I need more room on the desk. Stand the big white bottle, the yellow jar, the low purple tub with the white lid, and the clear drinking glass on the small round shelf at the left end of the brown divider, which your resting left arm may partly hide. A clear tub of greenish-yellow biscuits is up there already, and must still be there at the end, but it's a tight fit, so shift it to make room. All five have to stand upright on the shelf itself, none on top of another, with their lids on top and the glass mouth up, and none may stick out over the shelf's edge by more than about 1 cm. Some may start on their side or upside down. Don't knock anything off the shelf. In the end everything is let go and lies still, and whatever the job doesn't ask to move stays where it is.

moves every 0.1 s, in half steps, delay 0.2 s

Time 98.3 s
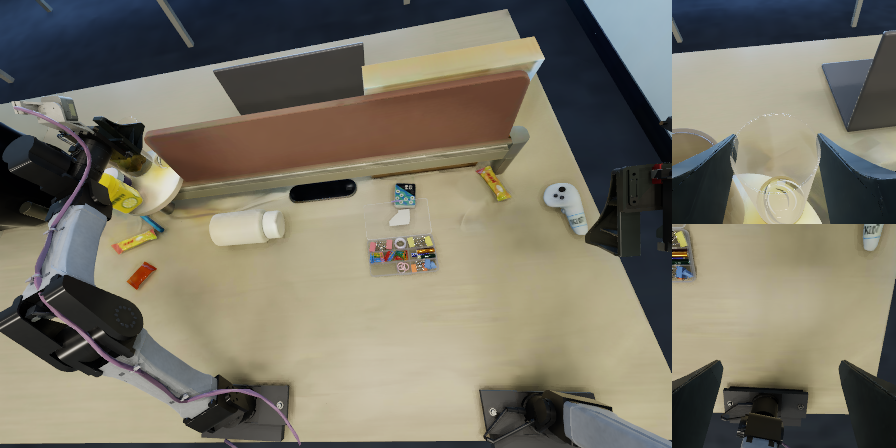C567 R584602278498589546600500503087 L359607362507504600600501493060

hold
hold
hold
hold
L498504500500498500520
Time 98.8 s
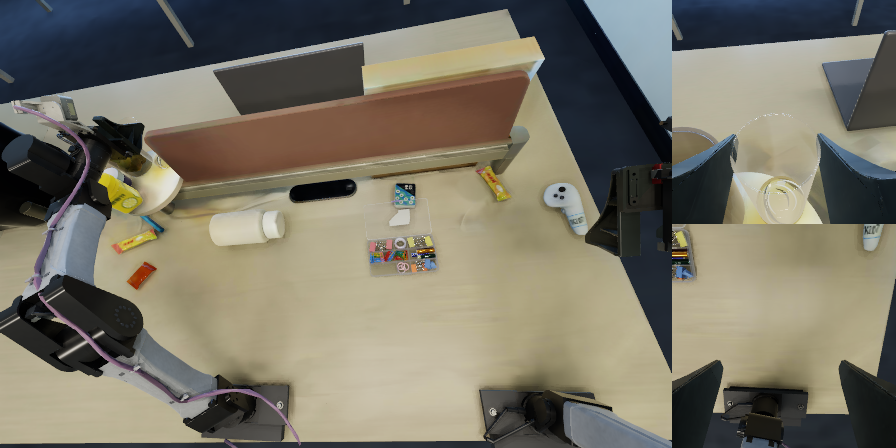C567 R584602278498589546600500503087 L359607362507504600600501493060

L498506500500498500520
L498506500500498500516
L500506500
L500504478498502498500
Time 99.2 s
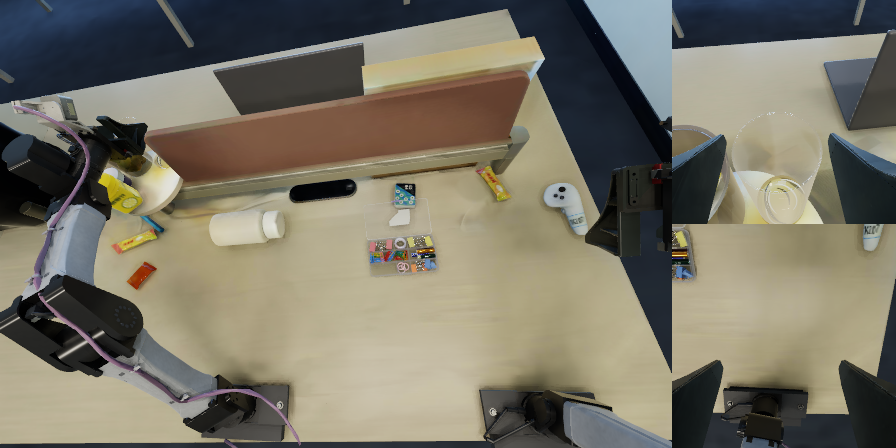C567 R584602278498589546600500503087 L358607362506504600600501494079

L499500458494502496500
L499486436
L496474421496502500500
L506464400494510504500
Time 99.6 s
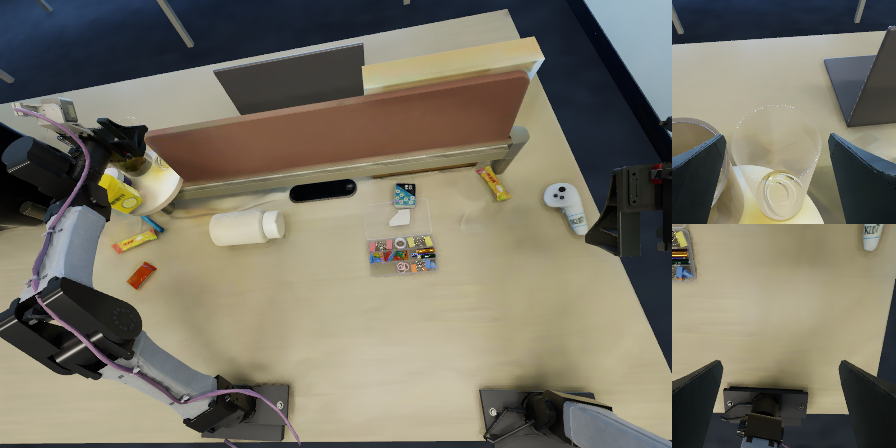C567 R584602278498589546600500503087 L358608358505507600600499495079

L521454381491518509500
L551458364489528517500
L571464357488538525500
L595484363488546531500
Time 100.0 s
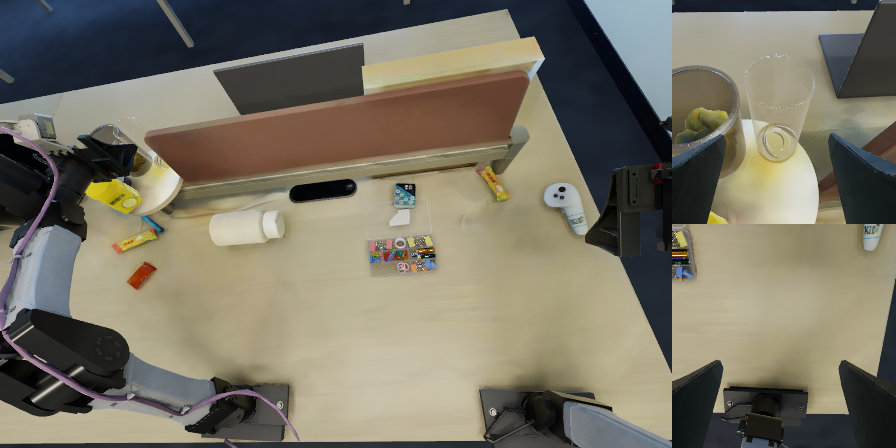C567 R584602278498589546600500503087 L360606337509520598599494492079

L602500372489550535500
L615522387487556539505
L620534397487560541505
L613546411486564549505
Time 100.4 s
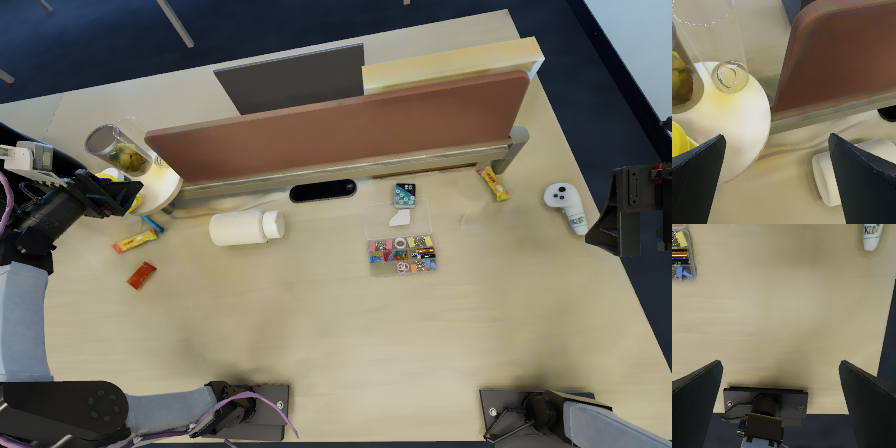C567 R584602278498589546600500503087 L375608316525536590597496474080

L607556418486566553500
L597560443485572559500
L585562463483574563500
L577564490481576565500
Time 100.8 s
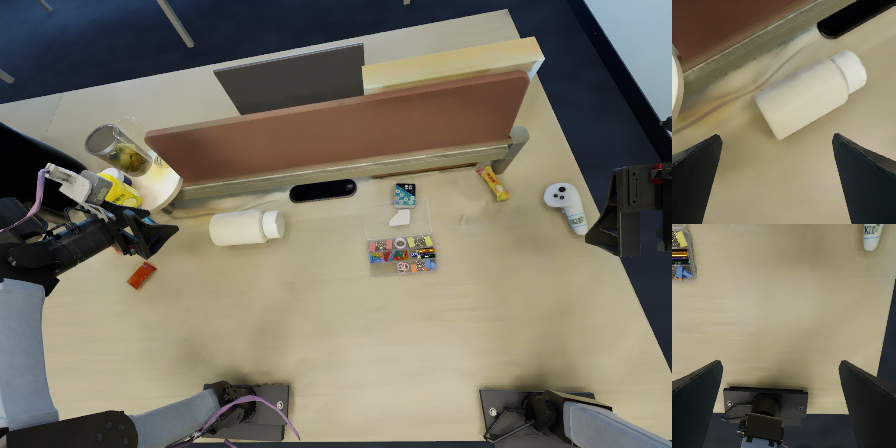C567 R584602278498589546600500503087 L397620298546560565581502441085

L569564513481576565500
L563572543477574562500
L561578561473570560500
L558576583475564558500
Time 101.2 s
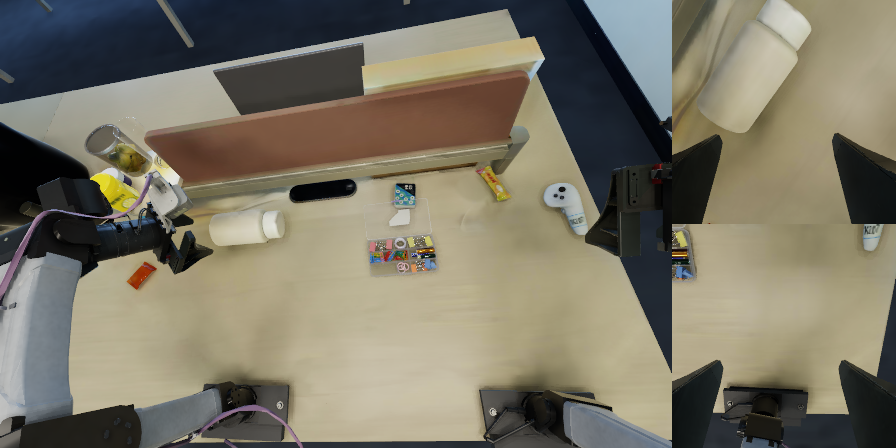C567 R584602278498589546600500503087 L413631298546583532548507413085

L555574595478560556500
L545572588482554551500
L538574579486548545500
L522584548490532531500
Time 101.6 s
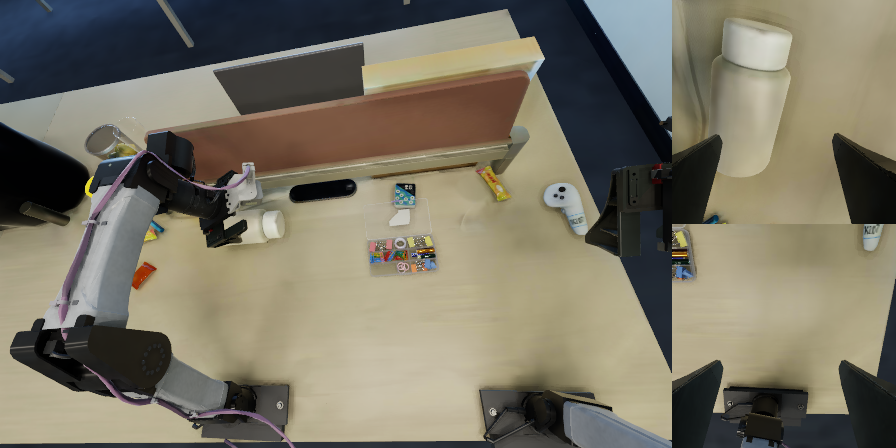C567 R584602278498589546600500503087 L424642310530595507519502402085

L514592525494520520500
L507568509499510508500
L504550496498506504500
L504530496
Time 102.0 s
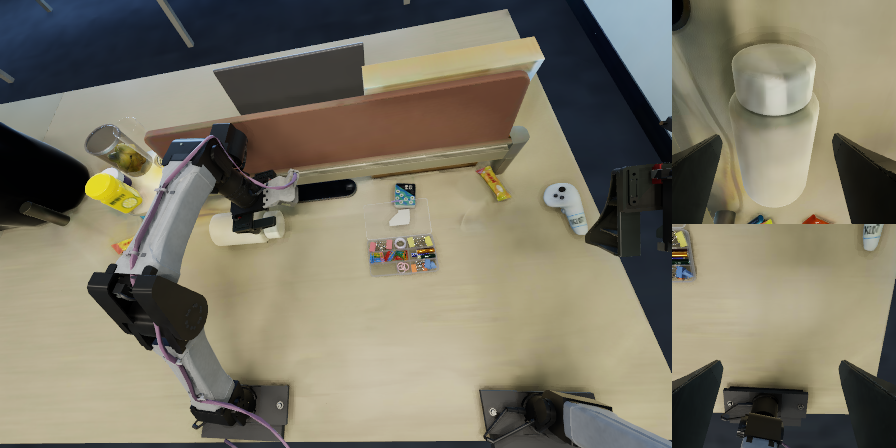C567 R584602278498589546600500503087 L427654315517599500507499400085

L504518498
L508504505502504496500
L509496511505504492500
L509496511505504492500
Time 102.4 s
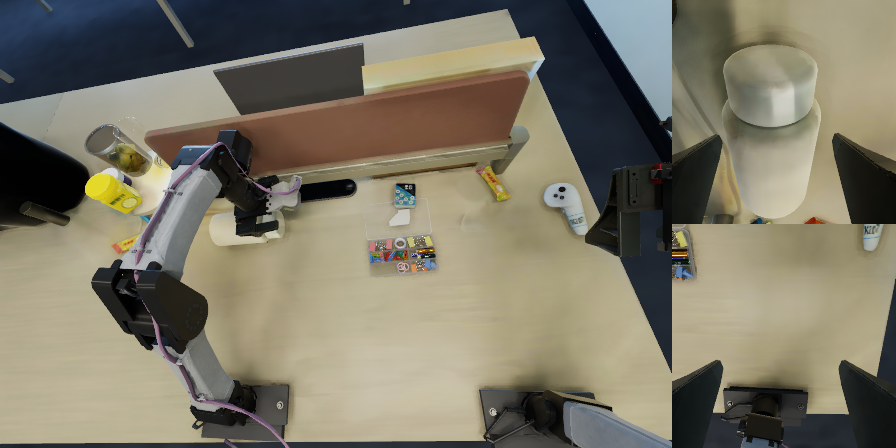C567 R584602278498589546600500503087 L427656315516599499506498400085

L511496511505504492500
L513498513507506492500
L513498513507506492500
L511498511505506492500
L511498511505504492500
L511498511505504492500
L513498511505504492500
L513496511505504492500
L511498511505504492500
L511498511505504492500
L513496511505504492500
L513496511505504492500
L513498513507504492500
L519508508509506491500
L526520498511508491500
L529530490515510489500
L529524490519510487500
L530520496519510487500
L530524498517510489500
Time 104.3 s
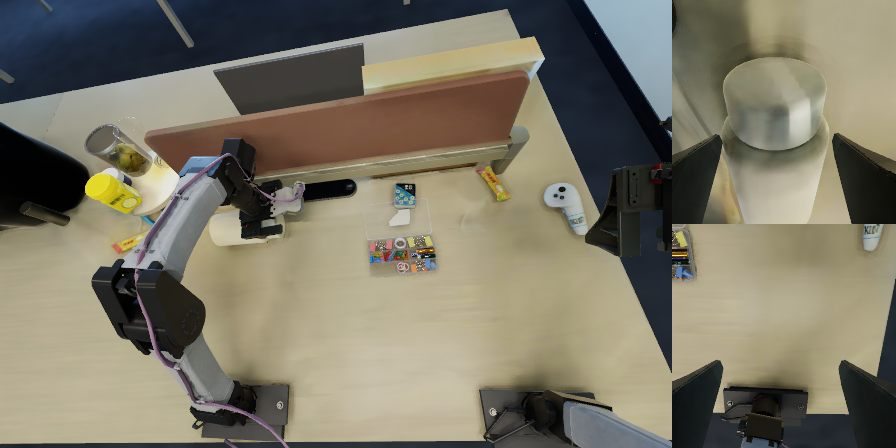C567 R584602278498589546600500503087 L428662316517598506505505400085

L528548496507508492500
L527568492498506494500
L523562494496504496500
L519560491494504496500
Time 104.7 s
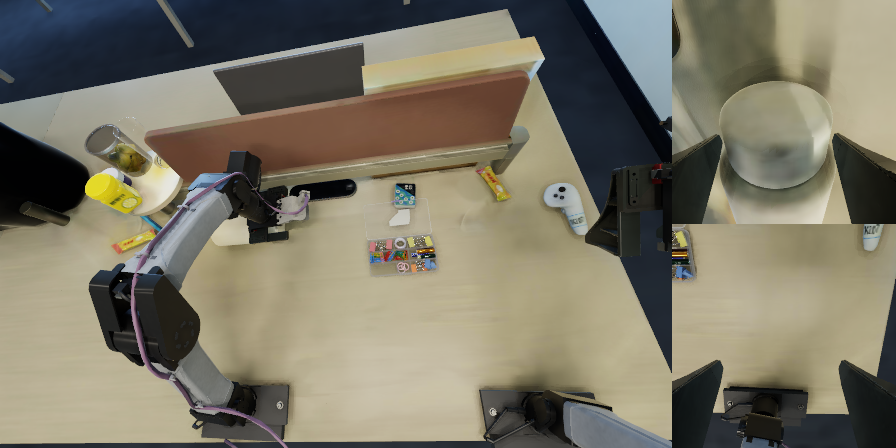C567 R584602278498589546600500503087 L430668317519597513504512401085

L515550489492504495500
L513538487494502496500
L508516497498502498500
L504500502502500498500
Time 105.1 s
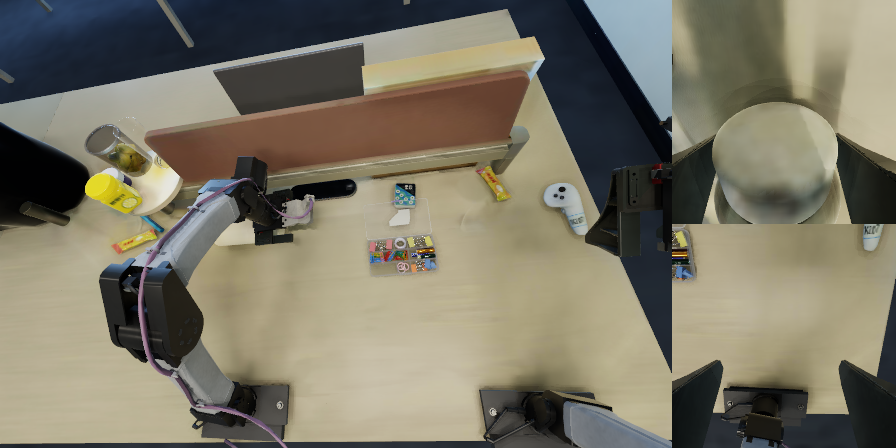C567 R584602278498589546600500503087 L431672317519597513503512401085

L504498502
L504500502
L506500502
L506500502
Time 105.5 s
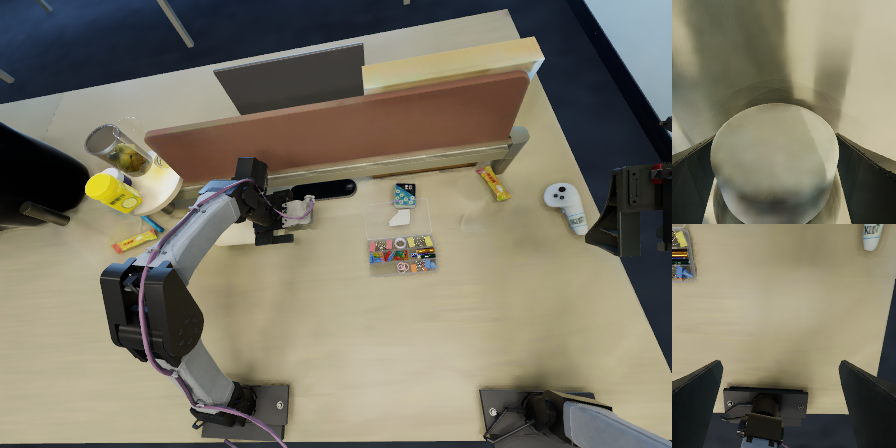C567 R584602278498589546600500503087 L431673317518598513503512401085

L506500502
L506500502
L506500502
L506500502
L506500502
L506500500
L506500500
L506500500
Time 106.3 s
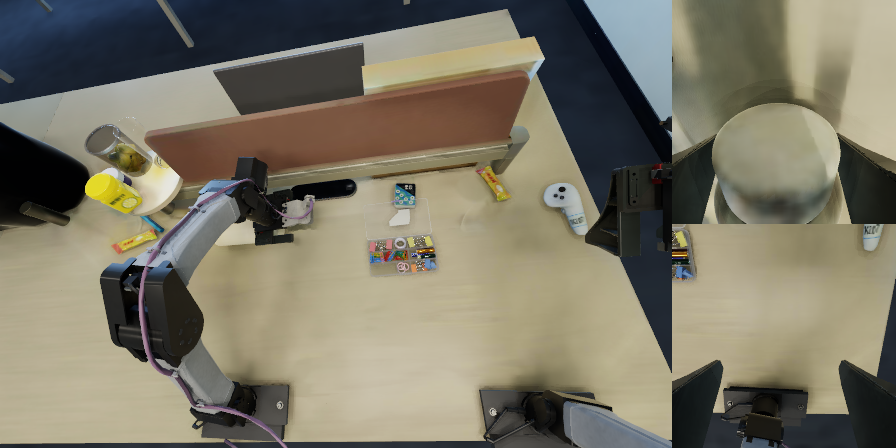C567 R584602278498589546600500503087 L431673318518597513503513401085

L504500498
L504500498
L504500496
L504500496
L504500496498502498472
L504500496498502498472
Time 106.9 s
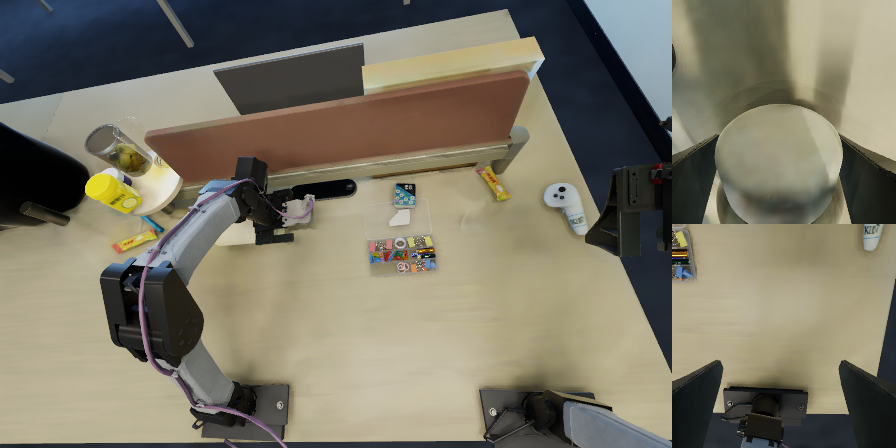C567 R584602278498589546600500503087 L431672318519597514503513401085

L502500498500502498483
L502500498500502498484
L502500496500502498484
L502458506506498496490
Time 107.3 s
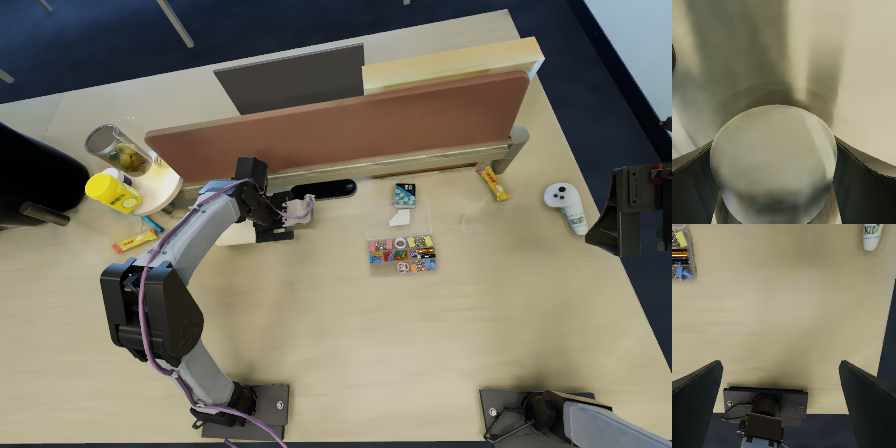C567 R584602278498589546600500503087 L431672318519597513503512401074

L499416516513496493490
L487394511518486481490
L475374512526474472490
L445346516539460461490
L423334510544452455490
L414336501546448451490
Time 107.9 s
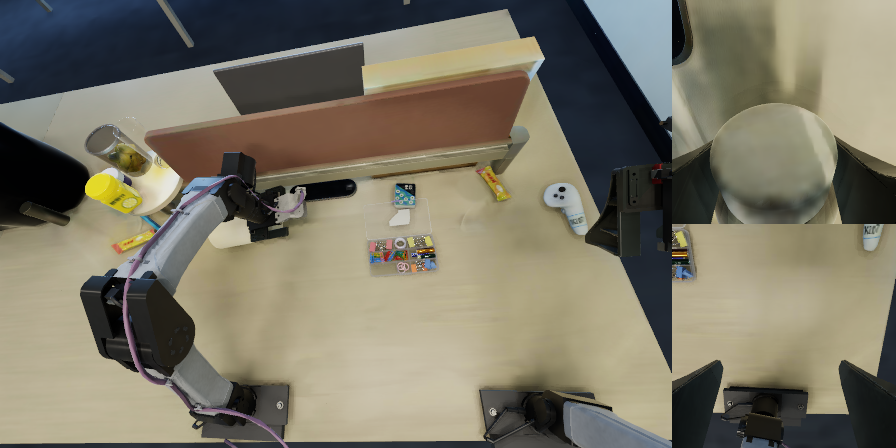C567 R584602278498589546600500503087 L429660318530593522516518403074

L416344493546448449490
L423350484546450447490
L427352478546452445490
L428350472548454446490
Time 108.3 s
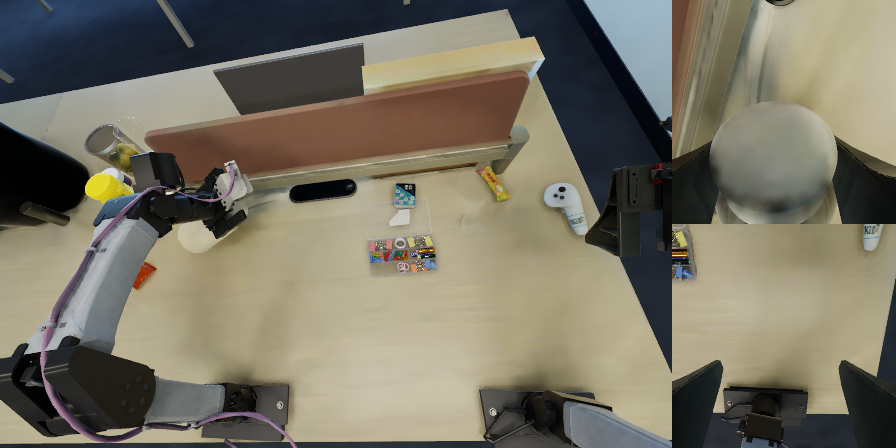C567 R584602278498589546600500503087 L412638319538574555551533420074

L430346468550456448490
L437344461552456448490
L439344455552458450490
L436348449550454450490
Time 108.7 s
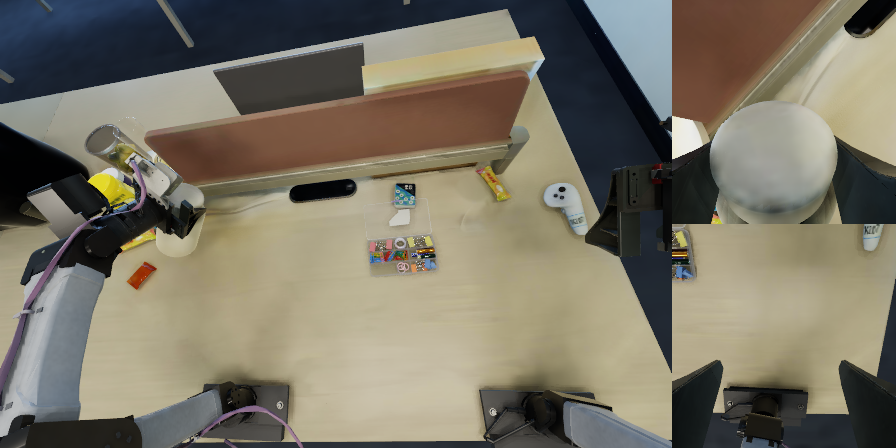C567 R584602278498589546600500503087 L396616317532545584579537451074

L430352448550452452490
L430356448552452452490
L432360450554452452490
L433386465550454454490
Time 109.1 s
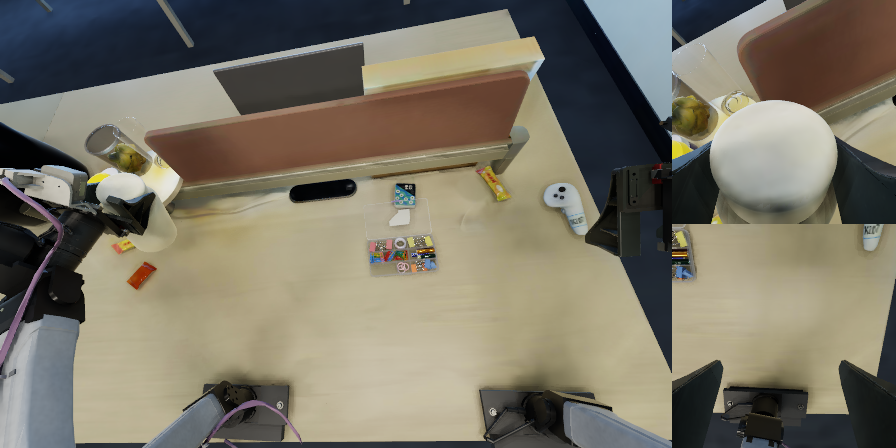C567 R584602278498589546600500503087 L381590310511506599595527488074

L431408479546454455490
L444450504535462463490
L456476523529468468490
L464474527524478482490
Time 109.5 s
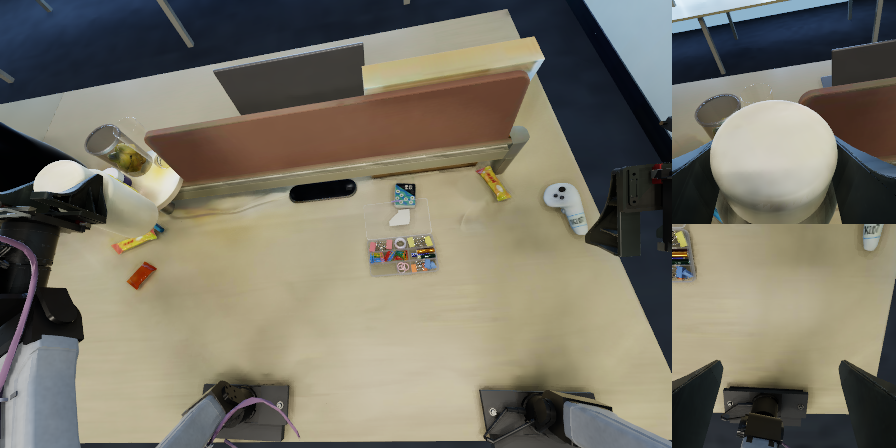C567 R584602278498589546600500503087 L374578308494485599599511508074

L470468528517484491490
L475464512512486499490
L482454503514488503490
L486468495510490503490
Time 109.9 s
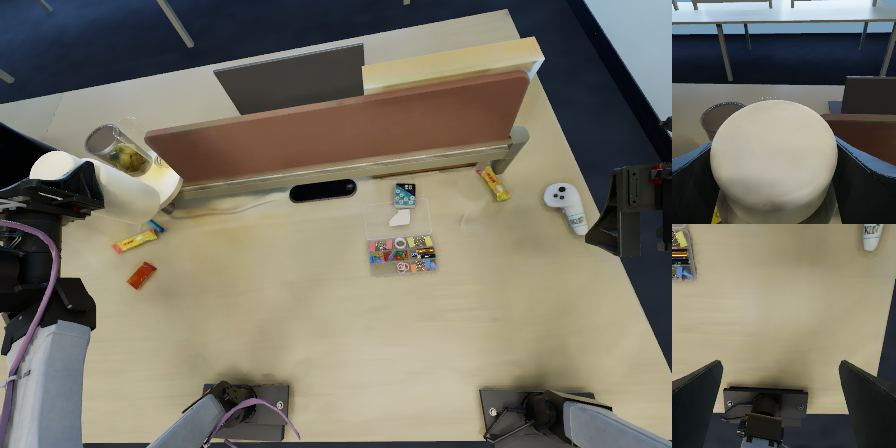C567 R584602278498589546600500503087 L371580313486481597599501515074

L484492495504492500490
L484494495502492500490
L486492495504492500490
L488490497504494502490
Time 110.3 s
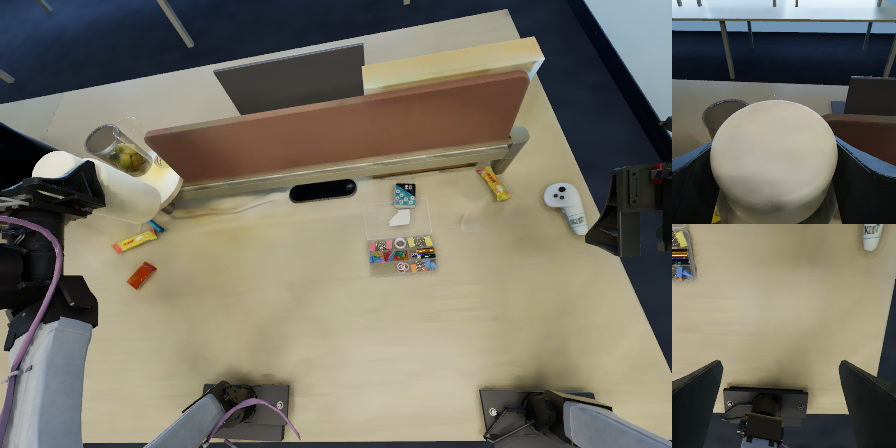C567 R584602278498589546600500503087 L370580313485481597599501515073

L488488497504494502490
L488484497506492502490
L488484497506492502490
L488484497506492502490
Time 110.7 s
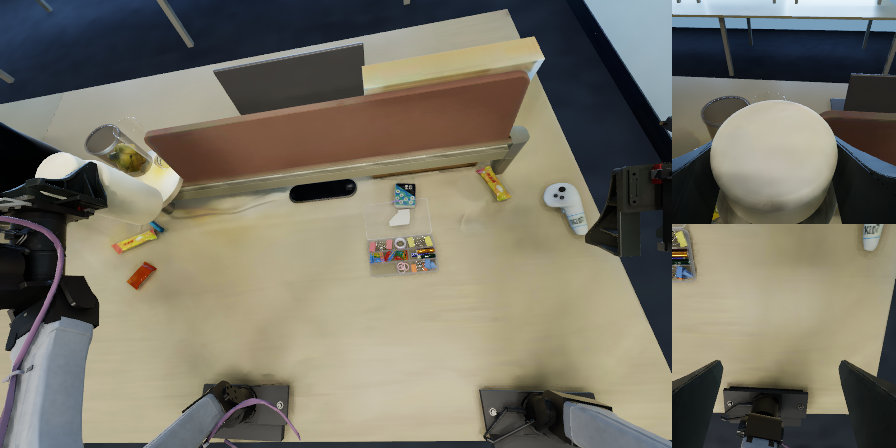C567 R584602278498589546600500503087 L370581313485481597599500515073

L488484495506492502490
L488484495506492502490
L490486495504494502490
L490486497504496502490
L492486497504496502490
L494486498504496502490
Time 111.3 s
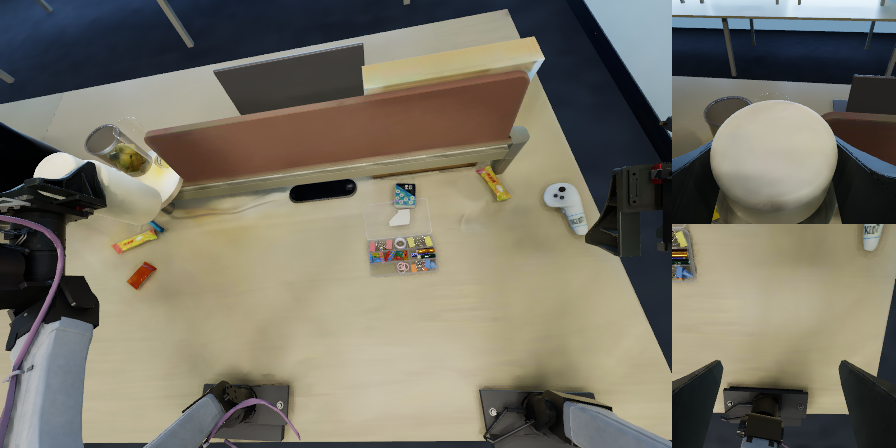C567 R584602278498589546600500503087 L370581313484481597599500517073

L496486524502494504490
L498488548498492504490
L490496577492486503490
L479488589492480505490
L467472582497478510490
L458468573501476512490
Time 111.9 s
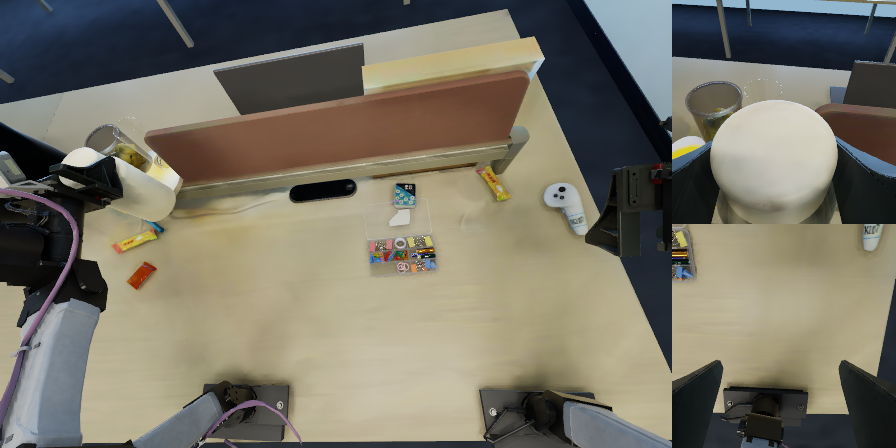C567 R584602278498589546600500503087 L371589325482492598598496518073

L447462556507482515490
L440462545511488515490
L443464540511492515490
L445464540513494513490
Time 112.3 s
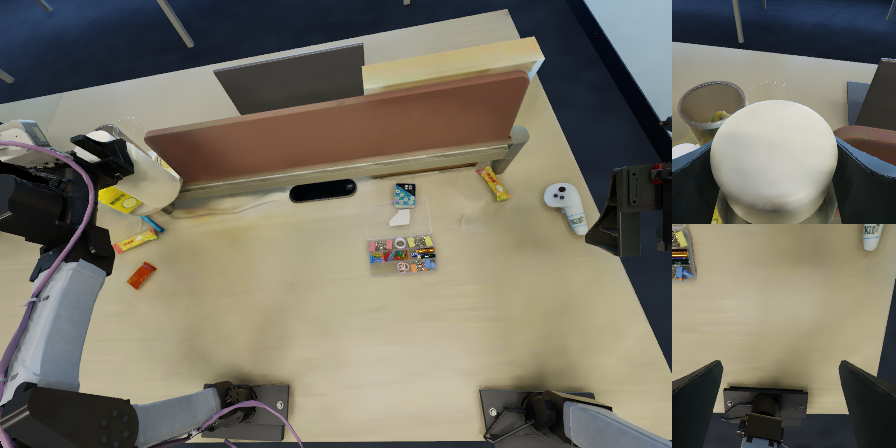C567 R584602278498589546600500503087 L365594337476496597597498524073

L453466530513496513490
L464466521511496513490
L477488510507498509490
L484506505503498508490
